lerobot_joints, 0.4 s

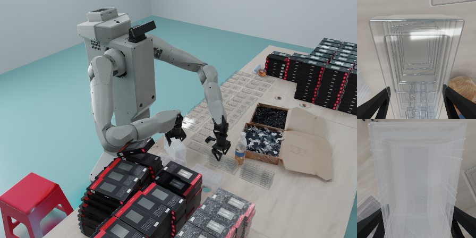R joints -55 -40 91 115 24 -19 79, 357 -27 99, -11 6 -99, 55 84 -1, 74. L joints 65 26 -89 -74 -43 -41 63, 649 34 82, 10 -1 -99, 11 99 0, 69. Camera 1208 -1300 1326, -45 69 -56, 84 54 0
{"right_j1.pos": -55.2, "right_j2.pos": -39.6, "right_j3.pos": 90.7, "right_j4.pos": 114.7, "right_j5.pos": 24.5, "right_j6.pos": -18.9, "right_j7.pos": 78.6, "right_grip.pos": 82, "left_j1.pos": 64.5, "left_j2.pos": 26.5, "left_j3.pos": -88.6, "left_j4.pos": -73.7, "left_j5.pos": -42.6, "left_j6.pos": -41.1, "left_j7.pos": 63.1, "left_grip.pos": 77}

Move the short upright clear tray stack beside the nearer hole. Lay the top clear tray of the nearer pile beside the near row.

{"right_j1.pos": -59.4, "right_j2.pos": -40.9, "right_j3.pos": 86.7, "right_j4.pos": 120.6, "right_j5.pos": 20.9, "right_j6.pos": -21.8, "right_j7.pos": 83.8, "right_grip.pos": 37, "left_j1.pos": 67.3, "left_j2.pos": 27.2, "left_j3.pos": -89.9, "left_j4.pos": -76.0, "left_j5.pos": -39.0, "left_j6.pos": -40.1, "left_j7.pos": 65.1, "left_grip.pos": 78}
